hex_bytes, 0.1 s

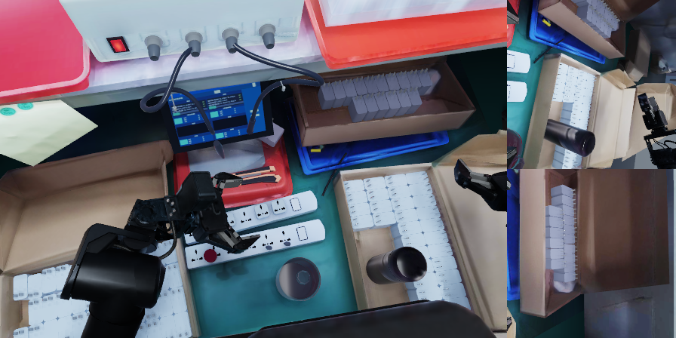R 457 641 266, -11 46 88, 99 0 13, 107. L 2 638 157, 86 45 22, 28 -6 -96, 107. Camera 918, 0 94 35, 100 0 0

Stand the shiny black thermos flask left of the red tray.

7FE7F980180080080000084D8419317647FE85C000
